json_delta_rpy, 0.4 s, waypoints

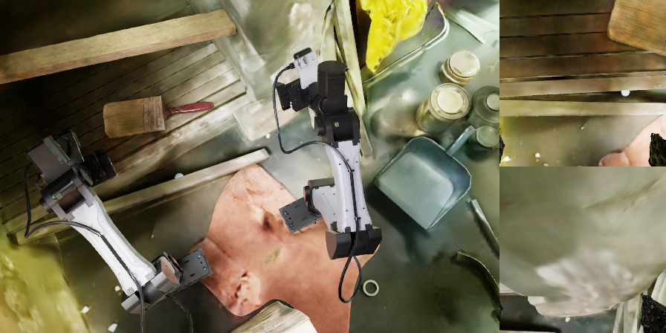R 275 -271 481, 81 2 -58, 2 -100 -1, 94. L 279 275 490, 46 -1 -89, 0 -100 1, 94. Camera -135 56 1498, 24 -12 -96, -45 -90 0

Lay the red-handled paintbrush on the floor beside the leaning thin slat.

{"left": {"position": {"x": 12.2, "y": -16.7, "z": -10.9}, "rotation": {"roll": -0.2, "pitch": -1.2, "yaw": 11.0}, "grip": 0.64}}
